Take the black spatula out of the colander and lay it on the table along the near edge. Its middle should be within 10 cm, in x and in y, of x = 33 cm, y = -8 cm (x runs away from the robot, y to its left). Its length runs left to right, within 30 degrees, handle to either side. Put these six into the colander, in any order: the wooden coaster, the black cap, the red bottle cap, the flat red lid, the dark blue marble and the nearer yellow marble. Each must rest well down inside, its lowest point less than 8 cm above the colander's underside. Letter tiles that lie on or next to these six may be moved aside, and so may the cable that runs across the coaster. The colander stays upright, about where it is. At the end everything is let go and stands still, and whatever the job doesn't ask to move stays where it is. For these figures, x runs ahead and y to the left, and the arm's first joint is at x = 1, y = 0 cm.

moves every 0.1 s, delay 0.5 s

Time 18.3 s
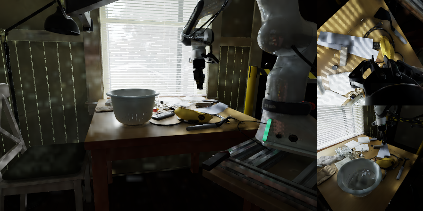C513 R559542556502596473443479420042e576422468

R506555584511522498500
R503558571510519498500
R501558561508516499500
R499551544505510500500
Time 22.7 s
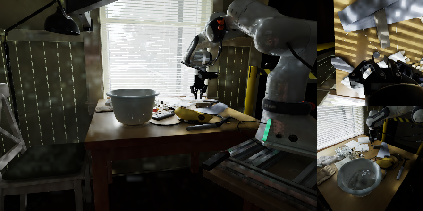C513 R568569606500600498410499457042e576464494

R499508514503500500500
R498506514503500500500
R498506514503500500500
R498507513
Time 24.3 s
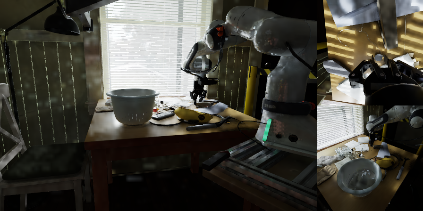C513 R568578609500600500410500456042e577471496

R501500497
R501500497
R501500497
R501499498
R501499498
R500498499
R500498499
R500498499500500500460
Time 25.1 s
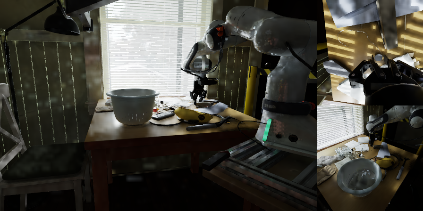C513 R568578609500600500410500457042e577471496

R500498499500500500460
R500498499500500500461
R499498499500500500471
R499498499500500500471
R500499499500500500471
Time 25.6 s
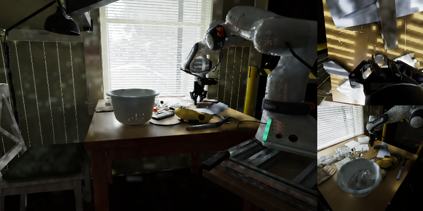C513 R568579608500600500410500457040e577471496

hold
hold
hold
R499487500
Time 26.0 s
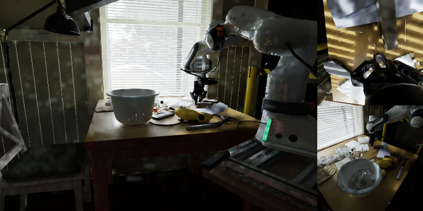C513 R568578608500600500410500457030e577471496

R499475500
R488458489500499500490
R477447475
R463447457499497500490
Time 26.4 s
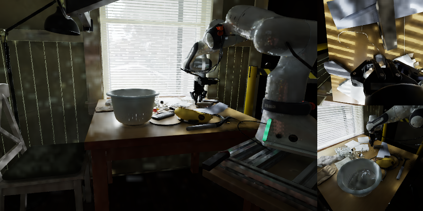C513 R568578608500600500410500457030e576470496

R453451443498497500490
R449457435499497499490
R450461432499497498490
R453463432500497498490
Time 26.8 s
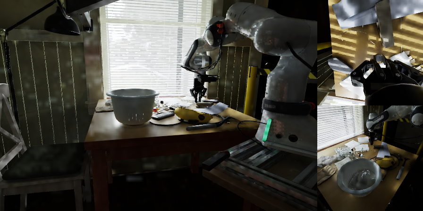C513 R566569608500600501410500457030e574463493

R455462434500497498490
R456461437501496498490
R457460439501496498490
R456461441501496499490
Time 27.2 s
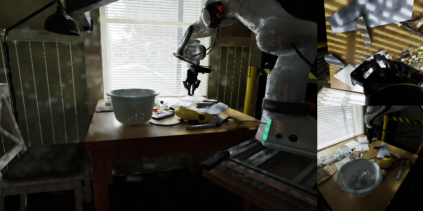C513 R549555594498600500411498454030e567445483

R455461442502497499490
R454465442502497499490
R453468442502497498490
R452474440502497498490
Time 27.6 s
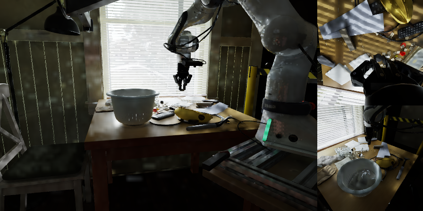C513 R532544575499600498413498451030e563431470

R452479440502496498490
R451486438502496499490
R451490438502496499490
R450493439503497499490
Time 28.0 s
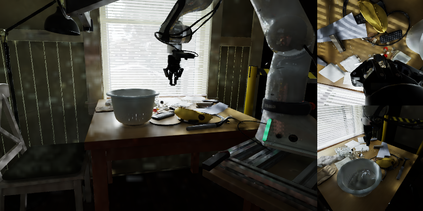C513 R515534556499600498414498448030e563421458

R450495441503497499490
R449496441503497499490
R448496442503497500490
R451511449504496500490
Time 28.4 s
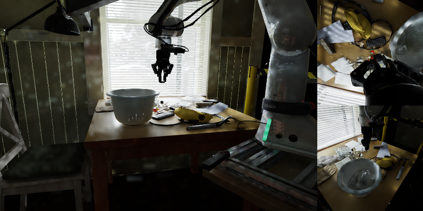C513 R498530536499600497416498446030e563416448

R455526454504496500490
R470551474504496499490
R481571492503497499490
R490583507503498499490
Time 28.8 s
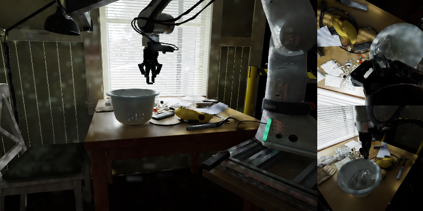C513 R482529515500600497418498443030e561414442

R492587513
R490577512
R487566510
R485549509500497502490
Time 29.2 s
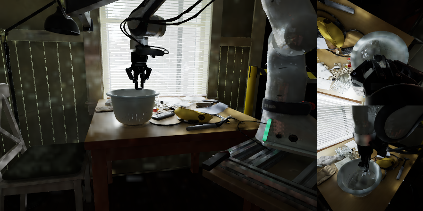C513 R472539500500600498420499440030e556416439

R483537509500497502490
R482522510500498502490
R481512510500498503490
R481506509500498503490
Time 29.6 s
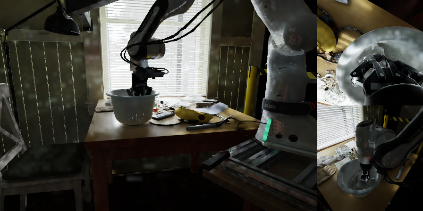C513 R475563501502600500420502441030e547424443

R482504508500498503490
R483504508499498502490
R484504508499498502490
R486504507
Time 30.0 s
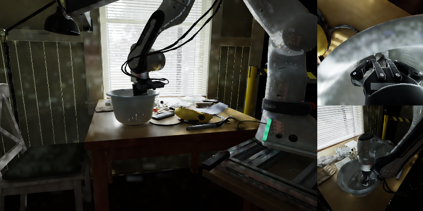C513 R475571501503600500420502440030e543429445

R490504506
R494503503
R497501500
hold
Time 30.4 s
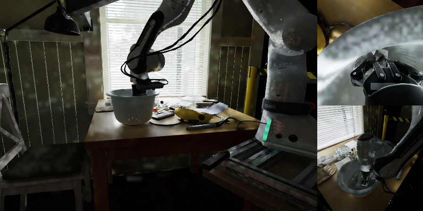C513 R473571502501600500420501440030e542430445

R501497498
R503497498
R503497498
R503497499
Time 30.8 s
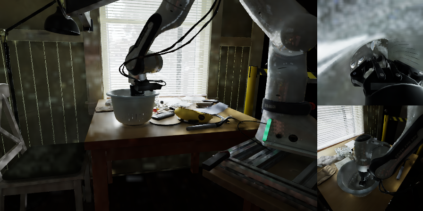C513 R470573504500600500421500439030e541432447

R503497499
R502497499
R502497499
R502497499
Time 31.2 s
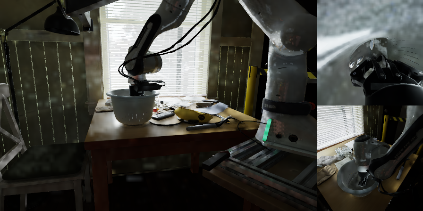C513 R470573503500600500421500439030e541432447

R502497500
R502498500
R502499500
R503500500
R503501500
R503501499
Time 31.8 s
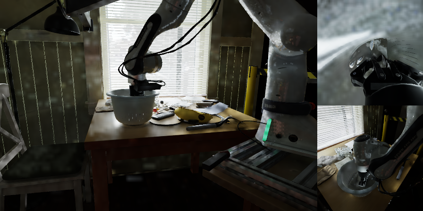C513 R470573503500600499421500439030e541432447

R502500499
hold
hold
hold
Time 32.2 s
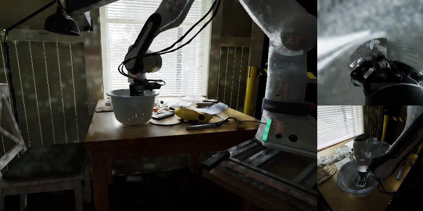C513 R470572503500600499421500439030e541432447

hold
hold
hold
R499501500501500500514
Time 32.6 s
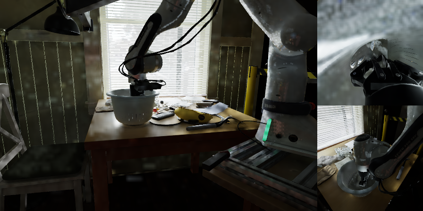C513 R471572503500600499421500439030e541432447

R499501500501500500513
R499501501501500500513
R499501501501500500512
hold
hold
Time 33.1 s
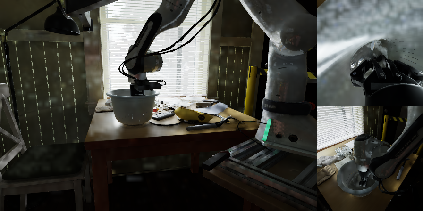C513 R471572503500600499421500439030e541432447

hold
hold
R500488501
R500474501
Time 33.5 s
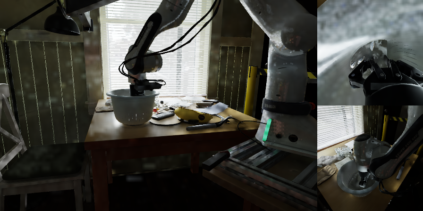C513 R471572503501600499421500439043e541432446

R500449500
R502427498
R505411496499502499500
R508403495498503499500
R515410509498505498500
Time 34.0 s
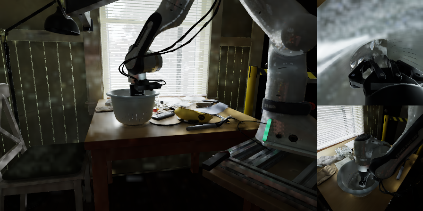C513 R470571504500600500421500439043e542430446

R520419525499506498500
R526448550499506497500
R528472570499506497500
R528492583499505497500
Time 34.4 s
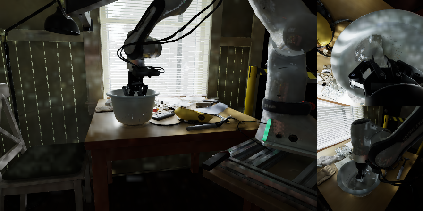C513 R468549505498600501420499440043e549422442

R526502589499504497500
R521512590498504497500
R516518588498503498500
R511538578498503498500
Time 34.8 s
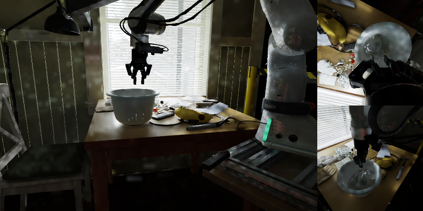C513 R474528515497600501416498446043e558416442

R508555569498503499500
R503572553497503499500
R499582542498503499500
R494578532
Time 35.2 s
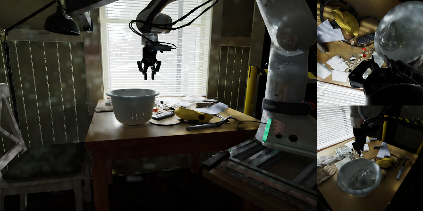C513 R486528540499600502412500452043e557421451

R492571525499501501500
R489555518
R489541514499500503500
R489524510499499503500
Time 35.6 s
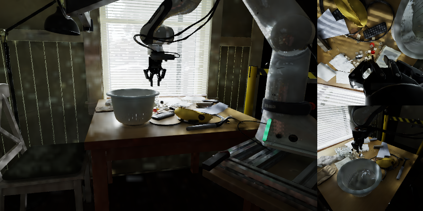C513 R493544557501600501410501457043e552432461

R489513508498499503500
R489506507498498503500
R490503506498499503500
R492504505498499503500
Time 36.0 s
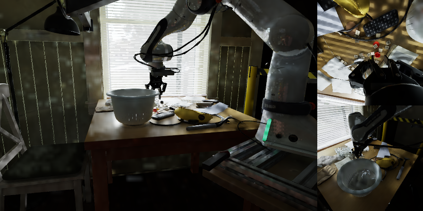C513 R494563561503600501409503459043e547443467

R493505504498499502500
R495505504498499502500
R496504502
R498502500
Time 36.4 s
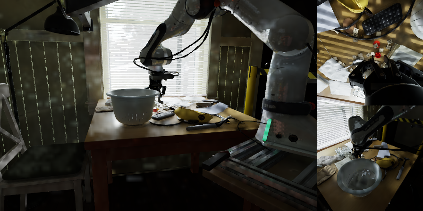C513 R493565562502600502409503459043e546446469

hold
R499499498
R500498498
hold
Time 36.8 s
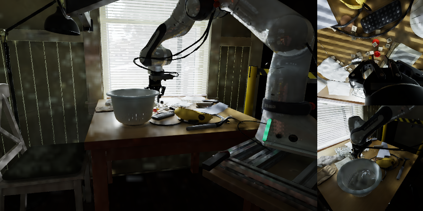C513 R491566563500600501409500459043e546447470

hold
hold
hold
hold
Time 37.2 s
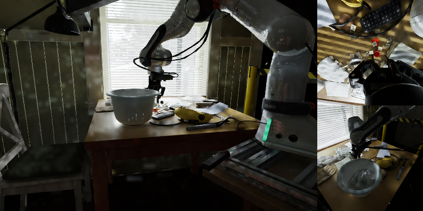C513 R491566563500600500409500458043e546448471

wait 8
R501508500
R501516500500503500500
R500524501500504500500
R499532503501506500500
R497532506502506500500
R495530509502505500500
R493521510503504501500
R491513511503503501500
R491507511503502502500
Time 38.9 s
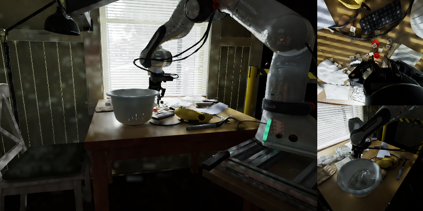C513 R492570561500600498408500460043e546450471

R491504511503502502500
R491504510503502501500
R492505510502502501500
R494505508
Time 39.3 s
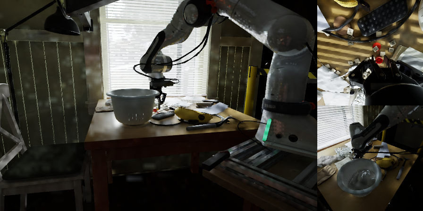C513 R493576561501600497407500463043e545453472

R496505507
R498504505
R499502503
hold
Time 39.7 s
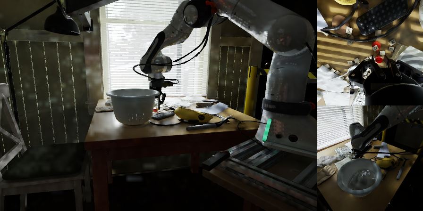C513 R492576562501600499407500464043e545454472

hold
R500498498
R500499498
R501499497
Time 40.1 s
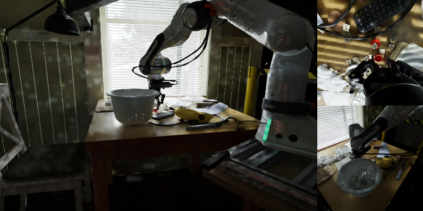C513 R491578564501600500406500465043e544456473

R501499497
R501499497
R501499497
R501499498
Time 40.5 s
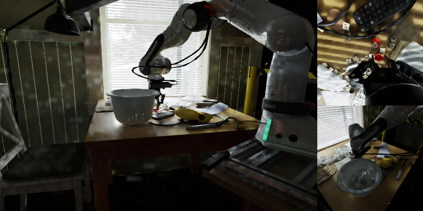C513 R491578564500600500406500465043e544456473

R501499498
R501499498
R501499498
R501499498
R501498498
R502498498
R502498498500499500460
R502498498500499500460
R502498498500499500460
R501498499500499500471
R501499499500499500472
R501500500500499500472
R501500500500499500472
hold
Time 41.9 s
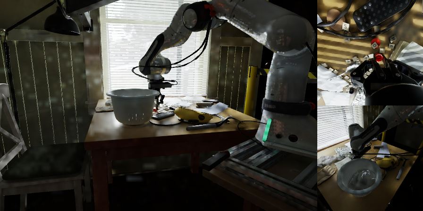C513 R491578564500600500406500465029e544456473

hold
R499488501
R499476501
R498453497
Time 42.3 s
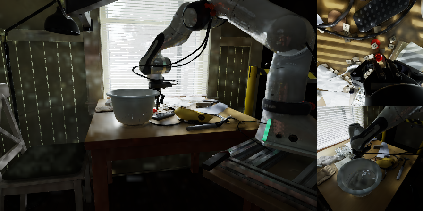C513 R491577563500600499406500465029e544455473

R499434492500498499490
R499421484500496498490
R499414478500494498490
R497416469500493497490
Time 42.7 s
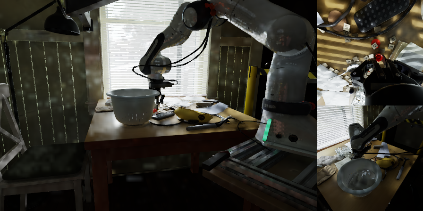C513 R490576564499600500407499464029e545453472

R495421464500493497490
R488436452500493497490
R482450442501493497490
R475470433501494496490
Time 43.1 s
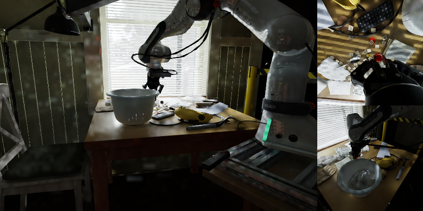C513 R487555562497600500408498461029e548443468

R471485428501495496490
R468496426501496496490
R467501428501496497490
R469517436502496498490
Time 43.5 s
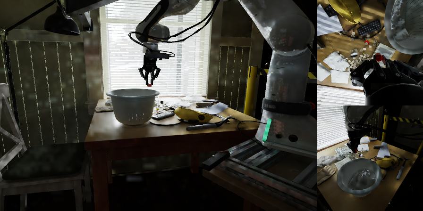C513 R481532550497600499412497453029e551430459

R471531445503495499490
R482554468503495499490
R492572487503496499490
R498581504503498499490
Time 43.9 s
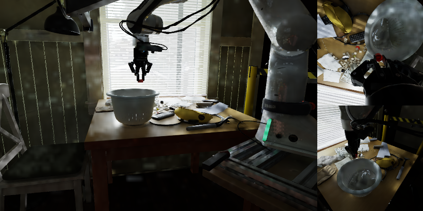C513 R469528526499600498416498446029e551424449

R498585512503499499490
R496577513
R493567511
R491551510
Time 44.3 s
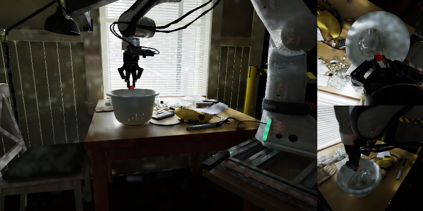C513 R462539509500600497420498440029e548424445

R489538510
R487523510
R486513511
R486507511
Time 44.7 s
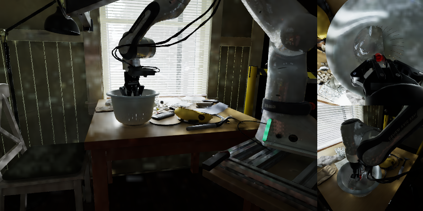C513 R464562510502600499421501438029e542432448

R487505510
R488506510
R489507509
R491507508
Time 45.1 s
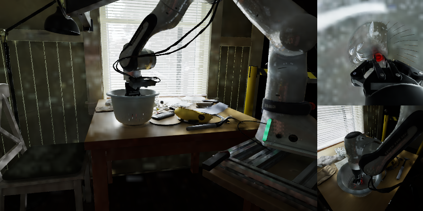C513 R464570510502600499421501438029e539436449

R493506507
R496504504
R498501502
hold
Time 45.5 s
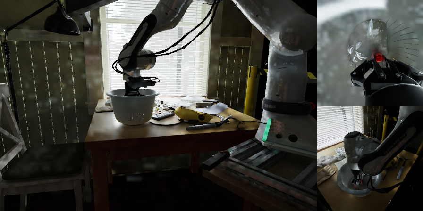C513 R463570511501600499421500439029e538437450

R501498500
R501498499
R502498499
R502498499
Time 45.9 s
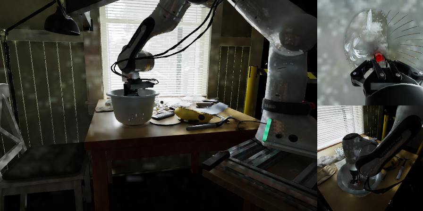C513 R461572512501600500421500439029e537440451

R502498499
R502498499
R502498499
R502498499
R502498499
R502498499
R502498499
R502498499
R502499499
R502499499
R503500498
R502500498
R502500498
hold
